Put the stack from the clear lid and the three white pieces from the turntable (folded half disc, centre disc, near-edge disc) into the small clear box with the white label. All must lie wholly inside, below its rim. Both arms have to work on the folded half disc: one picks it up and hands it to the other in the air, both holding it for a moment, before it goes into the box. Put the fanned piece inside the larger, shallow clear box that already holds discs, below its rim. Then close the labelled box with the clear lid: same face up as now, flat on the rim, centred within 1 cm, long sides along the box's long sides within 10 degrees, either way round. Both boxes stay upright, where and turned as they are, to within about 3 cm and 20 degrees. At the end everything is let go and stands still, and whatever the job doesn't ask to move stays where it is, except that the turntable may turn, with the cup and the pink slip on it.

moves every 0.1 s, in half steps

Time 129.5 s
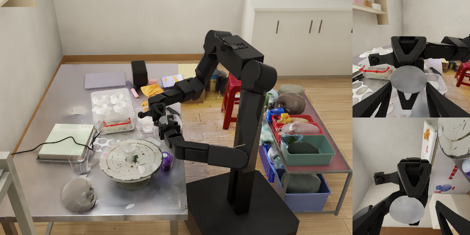C534 R485765630533498406501600499074e522769734 L485765633467498594594500533050e566758553

R500496494e500504489
R498490495
R498494499
R497496501
R497496501
R497496501
R497496501
R497496501
R498496499
R498496499
R498494499
R498494499
R503494503
R508492507
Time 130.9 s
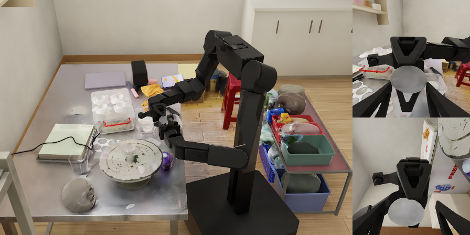C534 R486765629533498406501600499074e523770733 L485765633467498594594500533050e566758553

R509492510
R510492508
R508496507
R506498506
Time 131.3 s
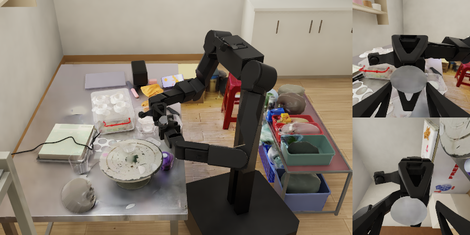C534 R486764630533498406501600498074e523770733 L485765633467498594594500533050e566758553

R506498506
R502500505
R502498505
R501498504
R502498505
R502500505
R502500507
R502500505
R502500505
R500500506
R502500505
R500500506
R500500506
R501500504
R500500506
R502500507
R501500504
R501500504
R502500505502498501495
R502500507502498501495
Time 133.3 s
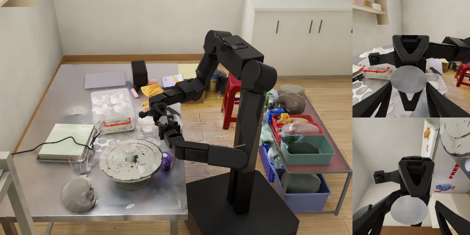C534 R487764630534498406501600498072e523770733 L485765633467498594594500533050e566758553

R501498504502500501492
R500500506501500503492
R500498506499500502492
R500500506502500501492
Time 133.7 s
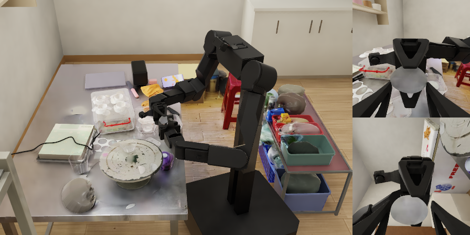C534 R487764630534498406501600498058e523770733 L485765633467498594594500533050e566758553

R500500506502500501492
R500498506501500503492
R500498506501500503492
R500498506501500503492
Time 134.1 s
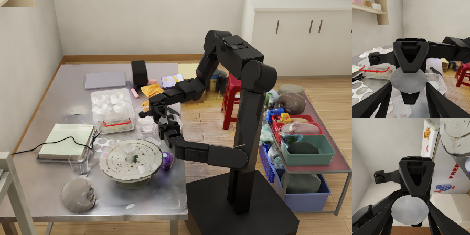C534 R487764630533498406501600498047e523770733 L485766633467498594594500533050e566758553

R500500506502498501492
R500500506502498501492
R500502506501500503495
R500502506502500501495
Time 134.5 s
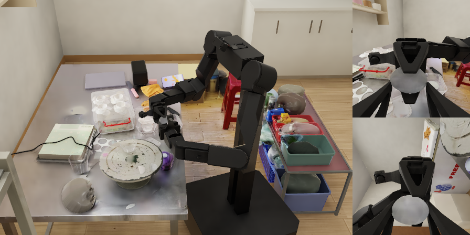C534 R487764630533498406501600498045e523770733 L485766633467498594594500533050e566758553

R500502506502500501506
R500500506
R500502506
R500500506
R500502506
R500500506
R500502506
R500500506
R500502506
R500500506
R500502506
R500500506
R500502506
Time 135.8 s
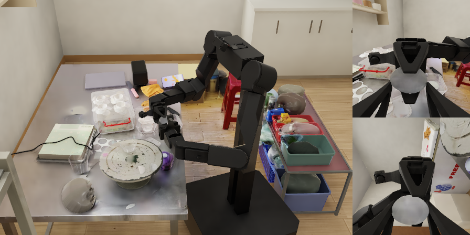C534 R487764630533498406501600498045e523770733 L485766633467498594594500533050e566758553

R500502506 L500500500500500500524
R500502506 L500500500500500500524
R500502506 L500500500500500500515
R500502506
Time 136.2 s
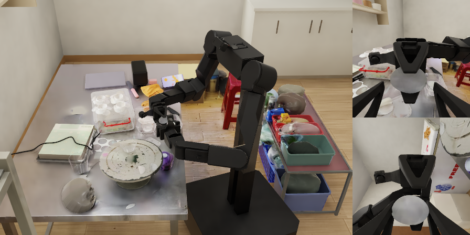C534 R487764630533498406501600498045e523770733 L485766633467498594594500533073e566758553

R501500504
hold
hold
R500498513 L504500489
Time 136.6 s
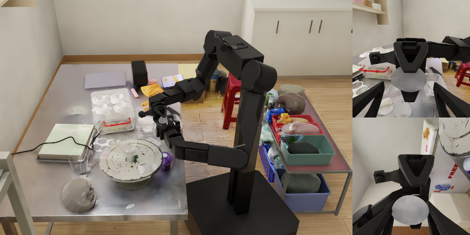C534 R487764630533499406500600499045e523769735 L485766633467498594594500533073e566758553

R495500526 L509500476
R492510557513500505500 L508500448493492491500
R493520578527504508500 L504500423483486481500
R505530598544504518500 L503500408472478471500
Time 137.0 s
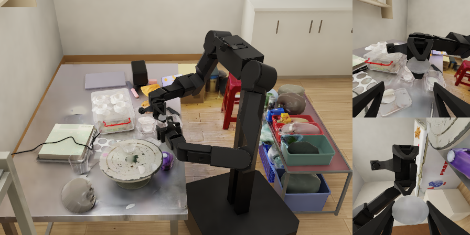C534 R485768642532514406497599513045e523764745 L484766624460507591591491541073e569755548

R517536600556504522500 L496490416467472463500
R527530597560502524500 L500486434466476464500
R533528591560498524500 L499486442468478465500
R539530586558496523500e498436565 L496494441469476463500
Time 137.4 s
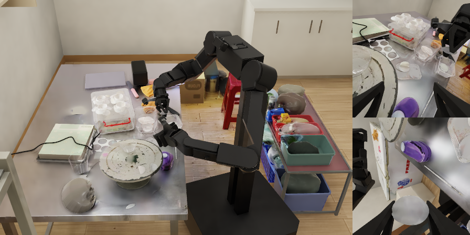C534 R487776663522558422484581556045e522750763 L480766610448541575574476563073e573747539

R539536586558498521500e498442552 L496500439466476464500
R541544576557498518500 L496504439469476463500
R536552572559498519500 L494506439469476463500
R531564560557498518500 L493512438467476463500
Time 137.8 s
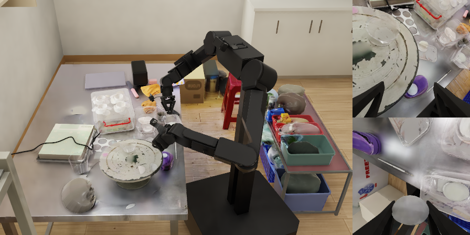C534 R492788682509589456477545586045e519741770 L478770597453571552551474582073e570741536

R524568551556498520500 L491512437469474463500e465480498
R524574540550498514500 L487514440469474463500e457480502
R526576535545496510500 L484518450471474462500
R515574523535498508500 L477522451469474461500
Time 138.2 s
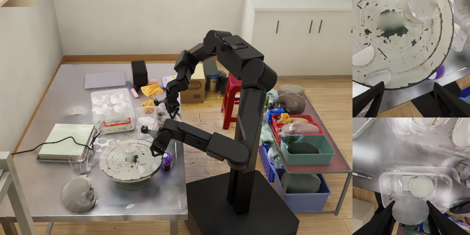C534 R494801693495599491474508596045e512740766 L477774585470592526526482595073e561737536

R514578509525500502500 L480528444470472459500
R505566498513500500500 L482528449472476465500e431446503
R500558494 L483524453475478470500e434440502
R499544496e517528487 L491516461481486476500
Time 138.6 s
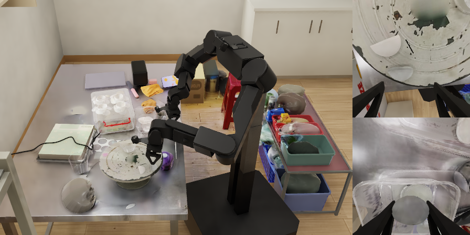C534 R495811694493600499473499596045e511744762 L474778576490599505507495600073e549729538

R508536495 L493516472486488484500
R505522493 L499512485493494491500e478476501
R499512491 L496504492e486476497
R499510491 L498494489
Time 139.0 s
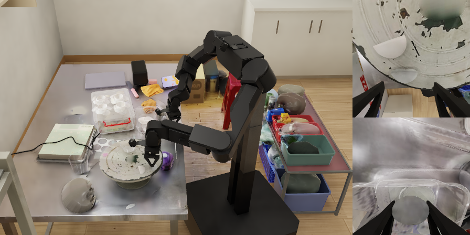C534 R496814694494600499473499596045e513746762 L473780575496600502504498600073e545725538

R501510492 L501500485
R502510490 L501500485
R502510490 L503500486
R502510490 L502500488
R502510490 L502500490
R502510490 L502500490
